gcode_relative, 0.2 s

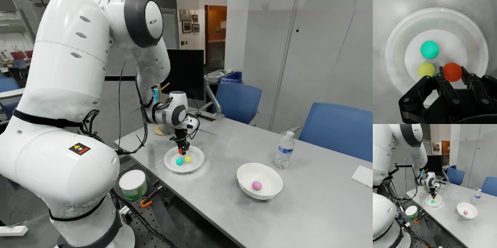R 429 314 48, -1 1 -100, 2 100 1, 39. Camera 92 -326 625, 44 75 -49, 84 -54 -6

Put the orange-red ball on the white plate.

G91 G1 X-0.3 Y0.7 Z-4.3 A0.1 B-0.1 C0.0 S19.7
